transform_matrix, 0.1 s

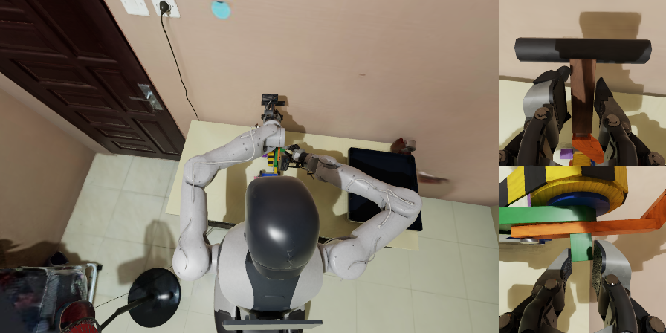R 507 -117 156, 59 65 -48, 68 -8 73, 21. L 650 -50 280, 84 -8 -54, -6 -100 6, 23. Camera 26 56 1227, 34 1 -94, -1 -100 -1
right matrix: -0.432 0.678 0.595 0.507 0.757 -0.085 0.647 -0.117 0.489 0.730 -0.477 0.156; gripper: 0.021
left matrix: 0.539 -0.062 0.840 0.650 0.016 -0.996 -0.084 -0.050 0.842 0.058 -0.536 0.280; gripper: 0.023

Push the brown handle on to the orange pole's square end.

right gripper: 0.000
left matrix: 0.544 -0.065 0.837 0.643 0.010 -0.996 -0.084 -0.050 0.839 0.054 -0.541 0.274; gripper: 0.000
